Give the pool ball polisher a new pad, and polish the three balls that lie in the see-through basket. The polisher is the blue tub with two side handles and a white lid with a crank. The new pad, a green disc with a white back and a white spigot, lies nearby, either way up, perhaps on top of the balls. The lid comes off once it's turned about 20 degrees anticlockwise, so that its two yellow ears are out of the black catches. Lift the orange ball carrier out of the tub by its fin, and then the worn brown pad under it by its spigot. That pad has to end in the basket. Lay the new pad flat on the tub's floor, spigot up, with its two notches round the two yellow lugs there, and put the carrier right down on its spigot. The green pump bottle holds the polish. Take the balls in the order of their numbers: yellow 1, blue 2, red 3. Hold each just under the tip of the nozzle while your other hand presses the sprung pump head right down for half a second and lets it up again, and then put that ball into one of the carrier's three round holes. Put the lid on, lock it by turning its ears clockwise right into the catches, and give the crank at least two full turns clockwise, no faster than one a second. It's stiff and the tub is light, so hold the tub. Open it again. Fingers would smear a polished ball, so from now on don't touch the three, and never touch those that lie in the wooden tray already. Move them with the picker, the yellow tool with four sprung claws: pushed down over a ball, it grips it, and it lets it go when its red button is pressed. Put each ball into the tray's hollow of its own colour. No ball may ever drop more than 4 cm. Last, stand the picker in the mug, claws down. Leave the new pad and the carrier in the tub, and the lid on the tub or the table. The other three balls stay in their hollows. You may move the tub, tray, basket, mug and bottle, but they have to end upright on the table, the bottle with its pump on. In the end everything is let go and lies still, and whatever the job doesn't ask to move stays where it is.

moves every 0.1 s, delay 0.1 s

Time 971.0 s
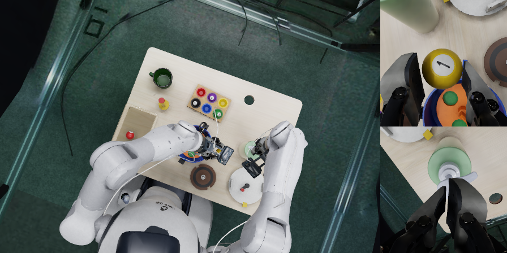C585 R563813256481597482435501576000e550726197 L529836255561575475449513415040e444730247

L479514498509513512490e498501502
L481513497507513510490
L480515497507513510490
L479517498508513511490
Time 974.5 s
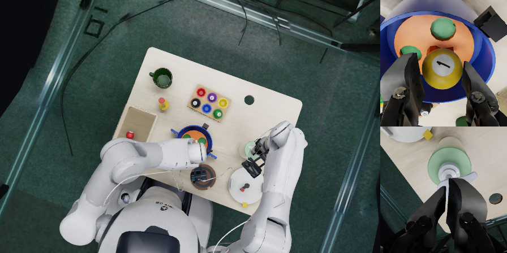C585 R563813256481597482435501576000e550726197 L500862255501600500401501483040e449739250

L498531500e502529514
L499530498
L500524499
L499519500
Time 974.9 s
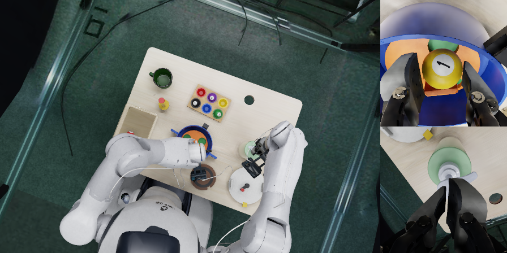C585 R563813256481597482435501576000e550726197 L500873255501600500401501483040e450748254

L500512500
L499508501
L500504501500500500514
L500502501500500501511
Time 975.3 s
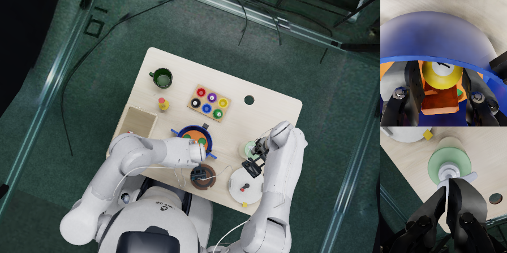C585 R563813256481597482435501576000e550726197 L500877254500600500401500483040e451752254

L500501501500500500509
hold
hold
hold
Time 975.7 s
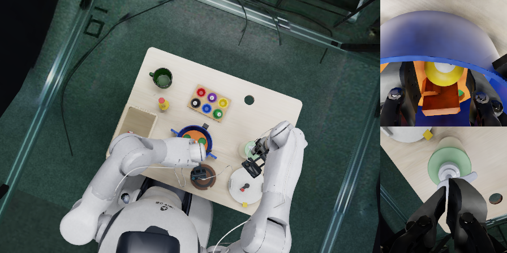C585 R563813256481597482435501576000e550726197 L500877255501600500401501483049e451752254

L499497500
L499493500
L500482501
L501472500
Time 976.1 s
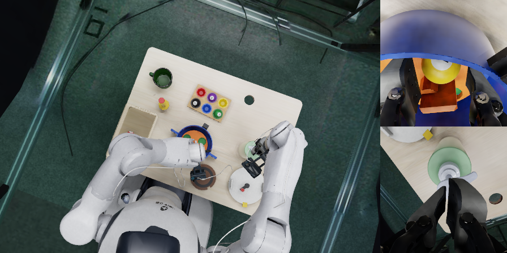C585 R563813256481597482435501576000e550726197 L499876255500600500401500483049e451750254

L502466501
L502464501e486477499
L502471501e488483499
L503479500
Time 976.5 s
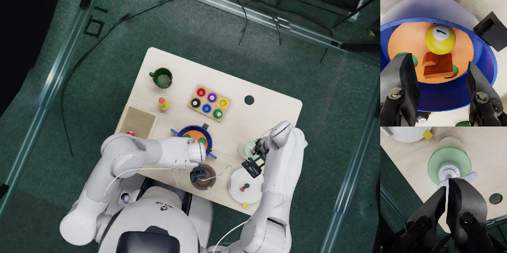C585 R563813256481597482435501576000e550726197 L499864255500600500401500483049e447743253

L501490500
L501495500
hold
hold
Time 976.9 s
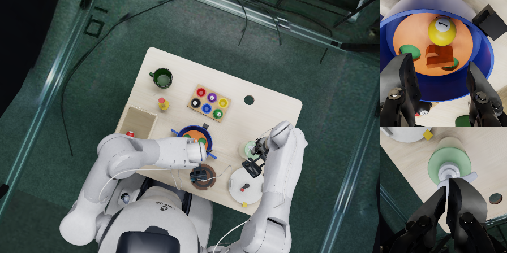C585 R563813256481597482435501576000e550726197 L499860255500600500401500483049e445740253

hold
hold
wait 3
L499499500498500500500
L497497499495499499500
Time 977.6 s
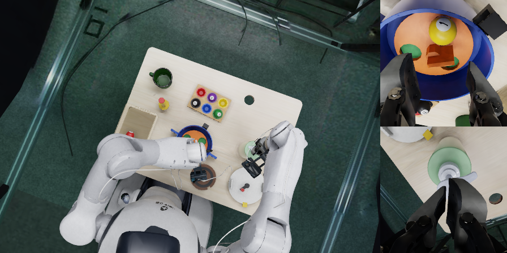C585 R563813256481597482435501576000e550726197 L499860255500600499401500483049e444739253

L489493499490497497506
L480491497486496496506
L470492498486495497506
L464494498487495497500e465492509
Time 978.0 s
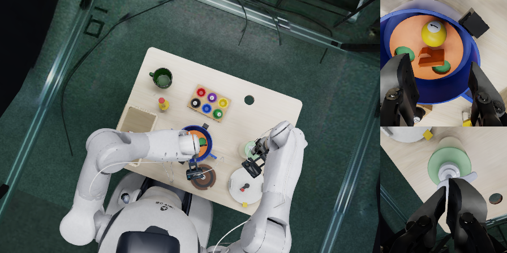C585 R563813256481597482435501576000e550726197 L494856254505599485402502480054e436739257

L468496498490496498500e473491504
L467497501493496499500
L465497501492496498500
L463498501492495498500
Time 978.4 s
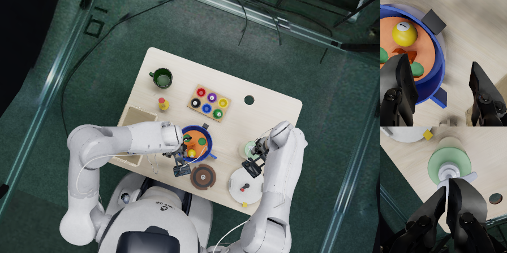C585 R563813256481597482435501576000e550726197 L481854253510595471403502474056e423737260

L463500502493495498500
L463501502493496498500
L464501502493495499500
L464502502493495499500e472500498
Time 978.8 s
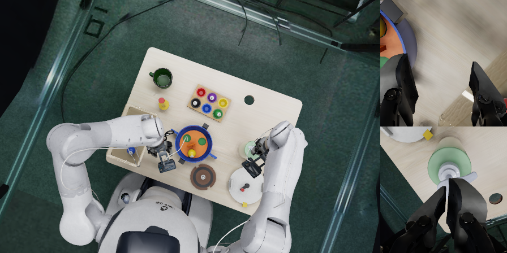C585 R563813256481597482435501576000e550726197 L467854253514591462405502468056e409737262

L463503503494495498500e472501497
L463503504495495499500
L463504504494495499500
L463505504494495498500
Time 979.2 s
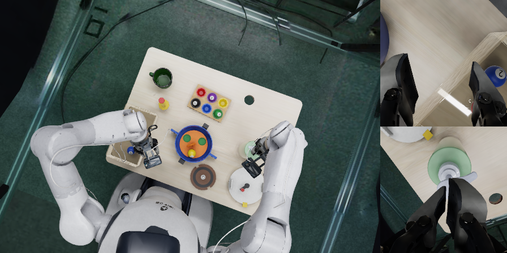C585 R563813256481597482435501576000e550726197 L453854254519587455407501463056e397738261

L464506505495494499500
L469506504496494499500
L475506504497495499500
L479505504497496499500
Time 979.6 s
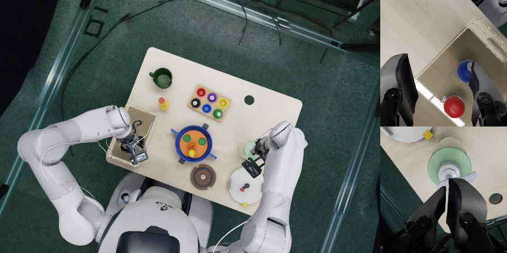C585 R563813256481597482435501576000e550726197 L442856255524584451410501457056e388740260

L483504504498497499500
L486505503
L489504501499498500500
L491503501
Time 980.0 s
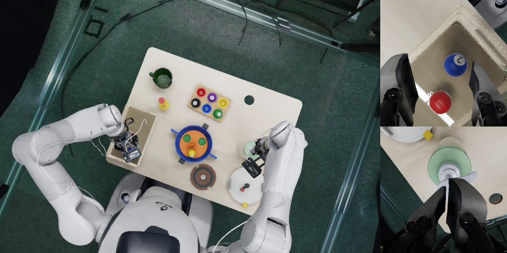C585 R563813256481597482435501576000e550726197 L435858256527582450411501453056e383741259

L492503501499498500500
L493503501
L493503501
L494503501499499500500
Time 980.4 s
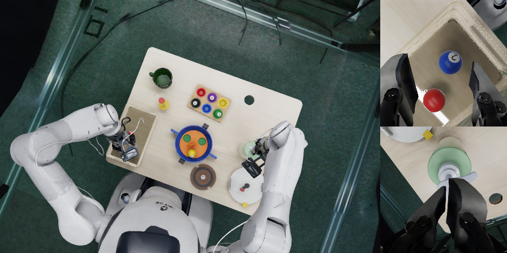C585 R563813256481597482435501576000e550726197 L432858257528581449412501452056e382742258

L494503501e492505499
L494504500e493505499
L497502500
hold
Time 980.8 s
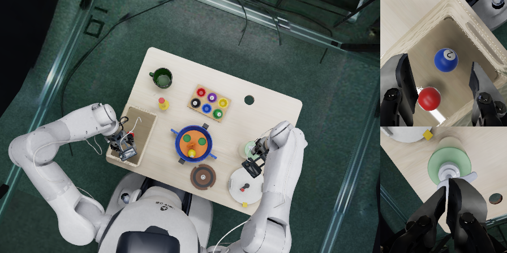C585 R563813256481597482435501576000e550726197 L430859257529581449413500451056e380743258

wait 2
L499503500500502500500
L498504499500505500500
L498508499500509500500
L499513499500512500500
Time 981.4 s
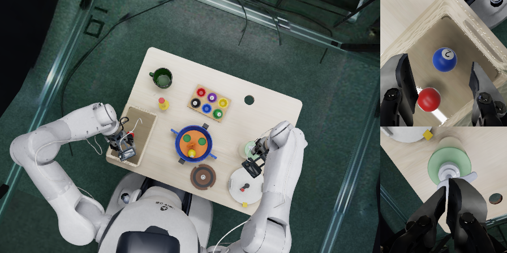C585 R563813256481597482435501576000e550726197 L429860257527581448411501455056e381744259

L499521499500509501500
L500527499500506501500
L499530499
L499530499
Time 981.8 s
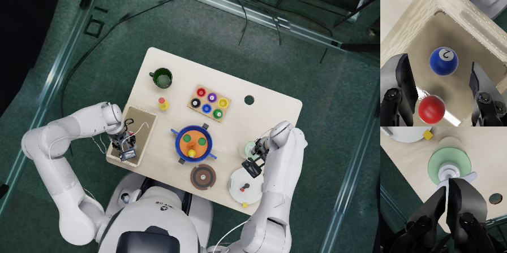C585 R563813256481597482435501576000e550726197 L429867257521581445406500465056e387748263

L499526499
L500522499
L501515500
L501510500e513504504
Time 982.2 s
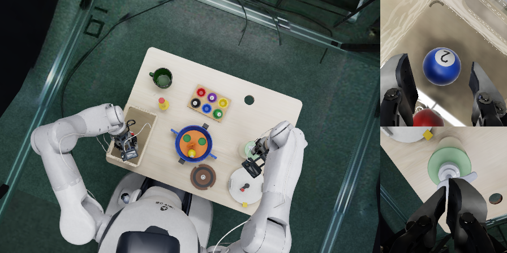C585 R563813256481597482435501576000e550726197 L429878257520581445406500466056e390756266

L501504500500500500460e511500503
L497502499500500501460
L498501500500500500460
L500500501500500500460
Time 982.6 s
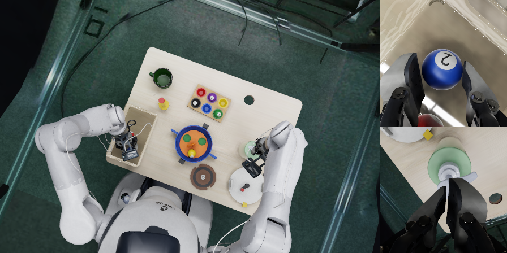C585 R563813256481597482435501576000e550726197 L429879256520581445406500466040e393757267

L500500501500500500460
L500500500500500500460
L500496500
L500493500
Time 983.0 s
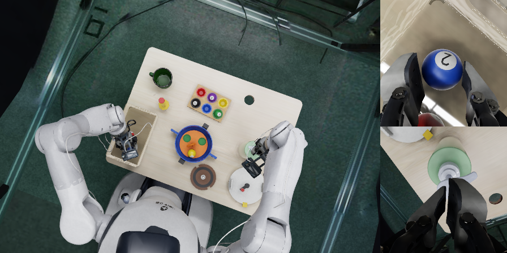C585 R563813256481597482435501576000e550726197 L429879257520581445406500466040e392756267

L500481500
L499472500
L500465501e497470490
L500463500e496469488
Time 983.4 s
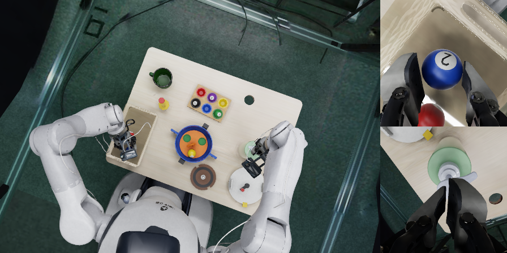C585 R563813256481597482435501576000e550726197 L429871256520581445406500466040e391751265

L500471500
L500480501
L499491500
L500497500
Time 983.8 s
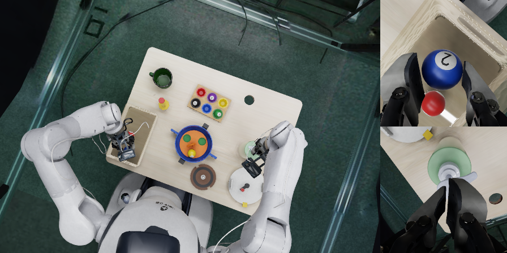C585 R563813256481597482435501576000e550726197 L429861257520581445406500466040e389743262

hold
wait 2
L503498500498498499490
L507496501497496497490
L519492502494492494490
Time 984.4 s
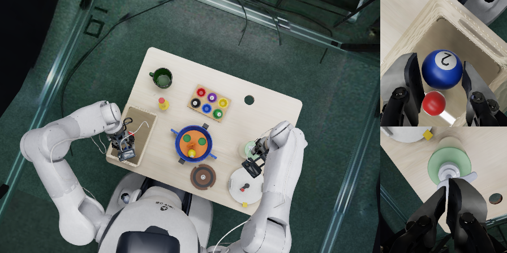C585 R563813256481597482435501576000e550726197 L430860256522580444407501464040e389742261

L529489502492489492490
L534490504492489492490
L535491504493491493490
L535492503494492494490
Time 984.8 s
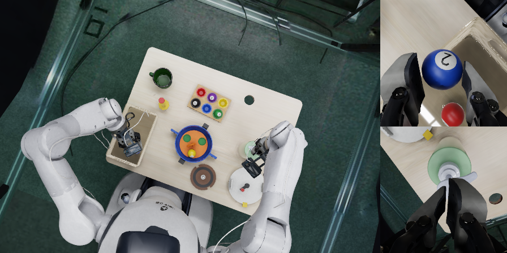C585 R563813256481597482435501576000e550726197 L441856258538571441413506451040e388745263

L536492502494492494490
L536492502495492495490
L537493503495493495490
L524495501497496497490
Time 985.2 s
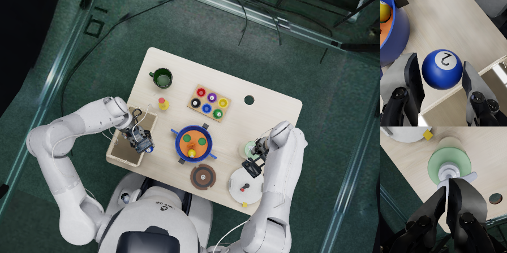C585 R563813256481597482435501576000e550726197 L456852259551562441421508440040e390749264

L524496501497496497490
L531494502496494497490
L537493502495493496490
L524495501497496497490
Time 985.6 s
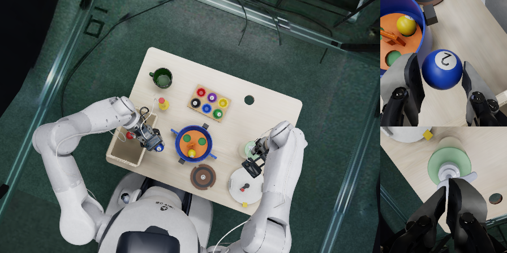C585 R563813256481597482435501576000e550726197 L468849260559556442426508433040e394751266

L523496501497496497490e516500503
L531494502496494497490e520500504
L535494501496494497490
L523496501498496498490
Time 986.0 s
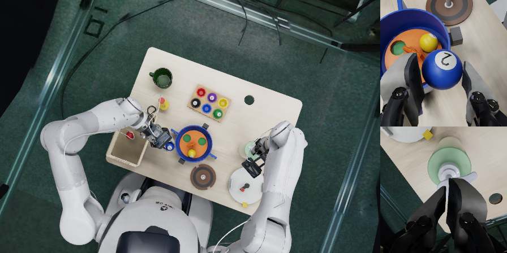C585 R563813256481597482435501576000e550726197 L478847261565551444431508428040e399752267

L524496501498497498490
L531494502497495497490
L537492501496494496490e523502502
L524495500497496498490e520498501
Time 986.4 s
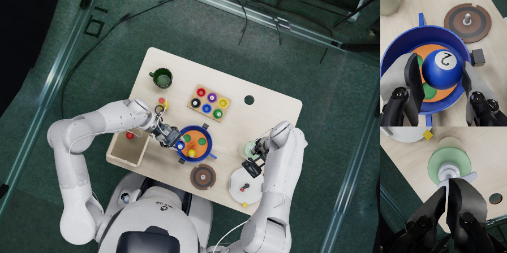C585 R563813256481597482435501576000e550726197 L491844262572545447439507421040e404753268

L523497500498497499490
L530494503498494498490
L537492501497494496490
L524495499498497497490
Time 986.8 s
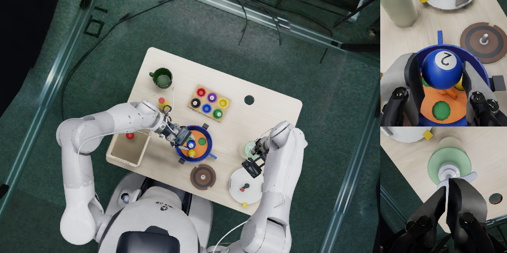C585 R563813256481597482435501576000e550726197 L502841263578541452445506417040e411754269

L525496500498496498490e521499498
L532494502497494498490e526498497
L536492500497495498490
L523495502499496498490
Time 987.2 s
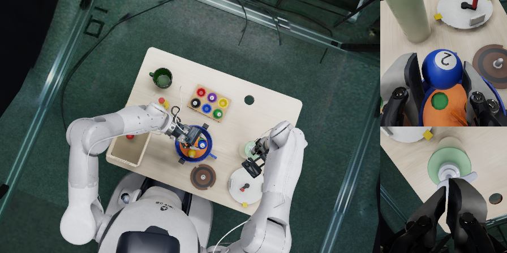C585 R563813256481597482435501576000e550726197 L514838263582536456452504413040e419754268

L524495500499496498490
L531494500497494498490e522501496
L538491498497494497490e527501494
L524496499499497498490
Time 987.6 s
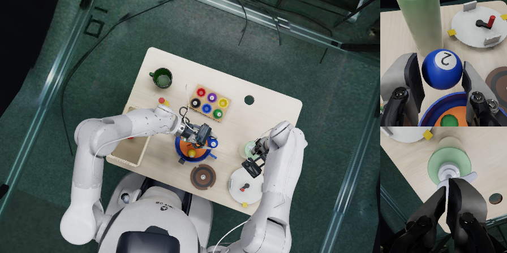C585 R563813256481597482435501576000e550726197 L526836264587531462459502409040e425755267

L521496500499497498490
L523496500499495498490
L523496497499496498490e520498493
L519497497499497499490e520496492
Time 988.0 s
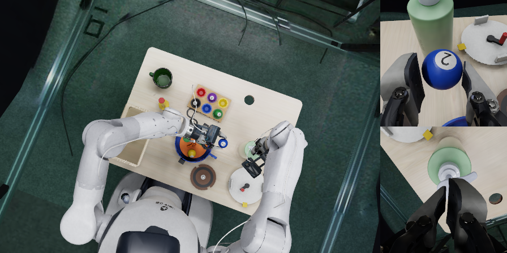C585 R563813256481597482435501576000e550726197 L535834264590528467465501406040e430756266

L514499499500497500490
L510498501
L508498499500499499490
L508498499500498499490e514496493
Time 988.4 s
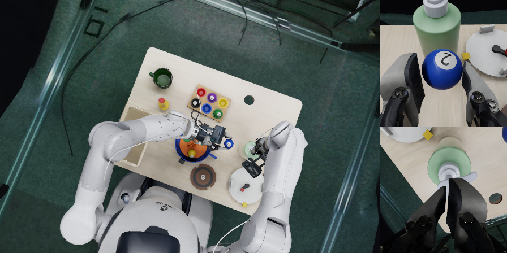C585 R563813256481597482435501576000e550726197 L540833264591527470468501405040e435755264

L508500499e515495492
L505501498
L505500500500499500490
L506498500
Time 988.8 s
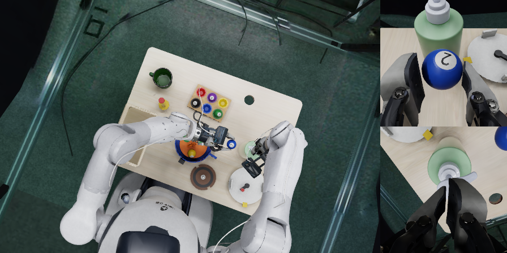C585 R563813256481597482435501576000e550726197 L543832264592527472470501405040e439754262

L506499499500499500490e511496494
L505499499e512496493
hold
hold
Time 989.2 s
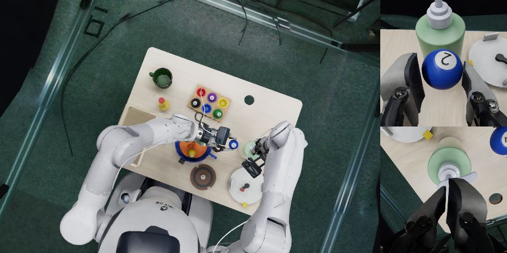C585 R563813256481597482435501576000e550726197 L545832263592526473471500404040e442753261

hold
hold
L503500500
R500501500 L506500500
R500503500 L512501500
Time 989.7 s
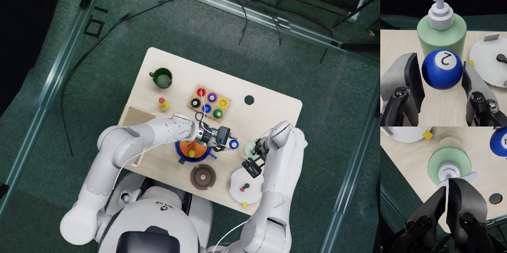C585 R563813256481597482435501576000e550726197 L545832264593526473472501404040e443753260

R500504500 L517502499
R500505500 L518502497
R500505500 L517502496499499499490
R500506500 L515502495
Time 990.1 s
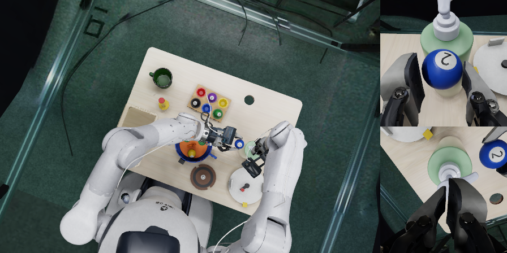C585 R563814256481597483435501576000e550726197 L551832264593526473472501404040e446756259

R499506500 L513502494e510504494
R499508500 L510501495e509502495
R499510500 L506501496
R499512500 L503500500
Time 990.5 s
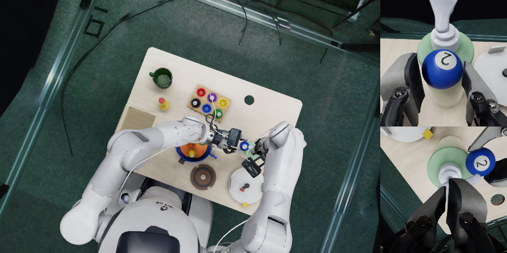C585 R564817256481597483436501577000e551727197 L556832262593525473472500404040e449757257

R498512500
R498511500
R498511499
R498510499
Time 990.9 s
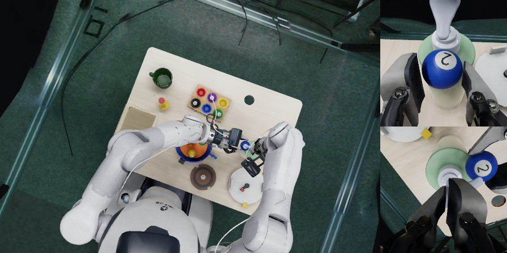C585 R564820256481597483436501577000e551728198 L556832262593525474473501404040e449757257

R498509499
R498509499e507504500
R498509499e507504500
R498509499
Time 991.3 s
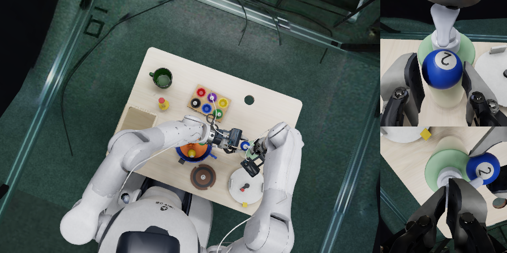C585 R564822256481597483436501577000e553729198 L557832262593526473472500404040e449758257

R498507499
R499505499
R499505498
R499505498
R499505498
R499505498
R499505498
R499505498
R499505498
R499505498
R499505498
R499505498
R499505498
R499505498
R499502499
R499499499
R499492499 L499500500
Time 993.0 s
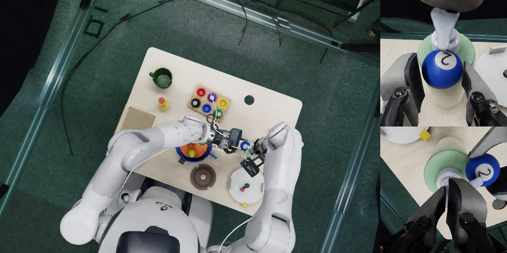C585 R564823256481597483436501577000e553729198 L557832262593526473472500404040e449758257

R499485500
R500481500 L494500502
R501480500 L490500504
R502484500 L482500507501500501490
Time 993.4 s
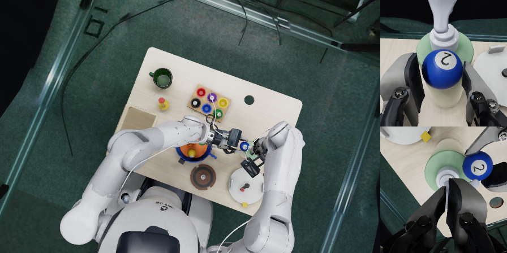C585 R563817256480596482435501576000e552727197 L555833261593526473472500404040e449757258

R503488501 L477499509
R503494500 L472501511504502505490
R503497500 L470503511506503509490
R502499500 L468505511509504513490
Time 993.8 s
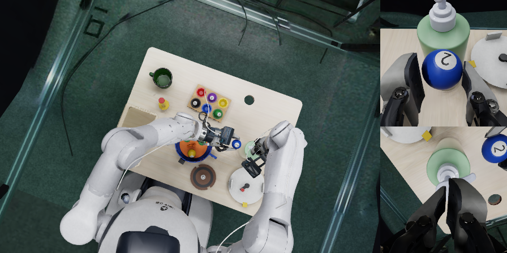C585 R563814256480596482435501576000e551726196 L546833264591531472470501405040e445753259

L466507510510505515490
L465509509511505516490
L465511509511505516490
L466513507510506516490e493482494
